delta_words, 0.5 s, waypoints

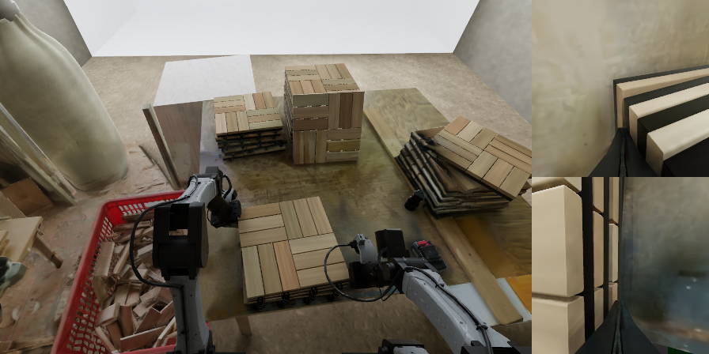R 232 766 293, -38 87 31, 92 34 17, 0. L -110 782 478, 38 93 4, 92 -38 9, 0. Camera 825, -1 75 66, 100 1 0

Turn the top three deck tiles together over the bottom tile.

R left 13 down 9 near 17 tipnear 4 ccw 2 tipleft 3 L right 8 up 1 away 10 tipaway 2 cw 2 tipright 2
